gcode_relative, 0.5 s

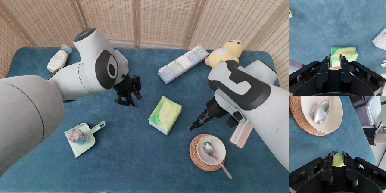R 423 -205 113, -39 47 -80, -57 56 60, 24. L 502 37 150, -21 -42 -88, 87 -50 3, 25. Camera 246 -8 838, 37 1 -93, 7 -100 1

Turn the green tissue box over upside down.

T1 G91 G1 X13.9 Y12.4 Z-8.3 A8.2 B-3.0 C-0.6 S23.6
T2 G91 G1 X11.1 Y-17.2 Z-23.5 A-2.4 B2.1 C0.9 S24.9
